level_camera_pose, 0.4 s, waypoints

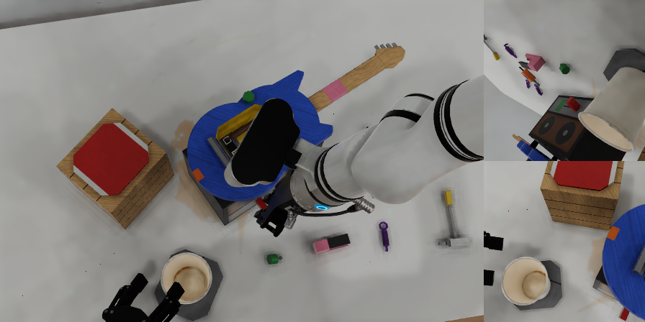R 34 847 190, -33 94 4, 45 12 88, 17. L -115 904 92, 49 34 80, -78 58 24, 62. Camera 1037, 0 96 29, 100 0 0
R508712297467594504545512588017 L471726273549534580422558524062

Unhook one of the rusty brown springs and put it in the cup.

R507710313491600501473496596016 L477721296565510575473596510062
